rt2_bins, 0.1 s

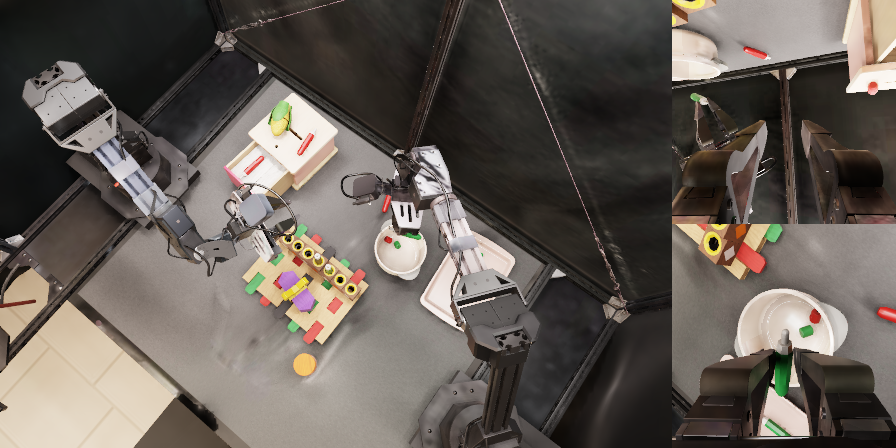R 243 -101 120, -33 -13 -94, 76 55 -34, 13. L 122 97 169, 86 -27 -44, 33 94 6, 29. Camera -63 -174 1107, 22 18 -96, 61 -79 -1

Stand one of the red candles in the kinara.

0 112 132 132 145 149 141 255 134 148 127 134 143 137 133
